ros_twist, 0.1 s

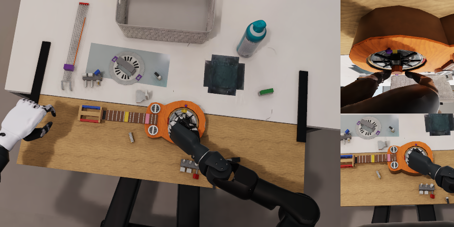R 477 -53 68, 72 -2 -70, 3 100 1, 25, tips -16 95 167, -16 144 177, -33 104 137, -39 104 115, -53 104 115. L 405 331 175, 5 -52 -85, 91 -33 25, 21, tips 42 109 147, 41 159 145, 50 116 106, 63 116 91, 86 113 82. Camera 297 -33 1038, 20 3 -98, 14 -99 0

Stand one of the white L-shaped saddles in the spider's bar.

right_twist: {linear: {x: -0.018, y: 0.005, z: 0.042}, angular: {x: 0.00, y: 0.00, z: 0.00}}
right_gripper: {position: 0.030}
right_thumb: {thumb_x: 0.000, thumb_y: 0.000, thumb_z: 0.000}
right_index: {index_x: 0.000, index_y: 0.000, index_z: 0.000}
right_middle: {middle_x: 0.000, middle_y: 0.000, middle_z: 0.000}
right_ring: {ring_x: 0.000, ring_y: 0.000, ring_z: 0.000}
right_little: {little_x: 0.000, little_y: 0.000, little_z: 0.000}
left_twist: {linear: {x: 0.000, y: 0.000, z: 0.000}, angular: {x: 0.00, y: 0.00, z: 0.00}}
left_gripper: {position: 0.022}
left_thumb: {thumb_x: 0.000, thumb_y: 0.000, thumb_z: 0.000}
left_index: {index_x: 0.000, index_y: 0.000, index_z: 0.000}
left_middle: {middle_x: 0.000, middle_y: 0.000, middle_z: 0.000}
left_ring: {ring_x: 0.000, ring_y: 0.000, ring_z: 0.000}
left_little: {little_x: 0.000, little_y: 0.000, little_z: 0.000}
